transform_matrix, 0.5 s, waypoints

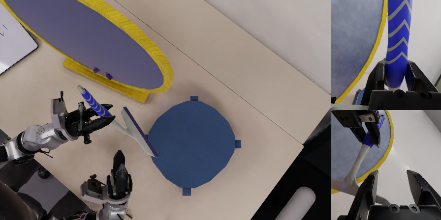R 303 -197 303, 62 37 69, -41 -60 69, 44. L 374 -109 353, 79 -52 32, -61 -68 41, 28. Camera 326 -310 1189, 16 12 -98, 62 -78 1
right matrix: -0.667 -0.406 0.625 0.303 0.711 -0.598 0.370 -0.197 0.224 0.691 0.688 0.303; gripper: 0.044
left matrix: -0.006 -0.611 0.791 0.374 0.519 -0.678 -0.520 -0.109 0.855 0.408 0.321 0.353; gripper: 0.028

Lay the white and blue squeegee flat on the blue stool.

right matrix: -0.638 -0.465 0.614 0.308 0.728 -0.625 0.283 -0.200 0.252 0.627 0.737 0.303; gripper: 0.045
left matrix: 0.126 -0.663 0.738 0.363 0.583 -0.553 -0.596 -0.145 0.803 0.505 0.317 0.383; gripper: 0.000
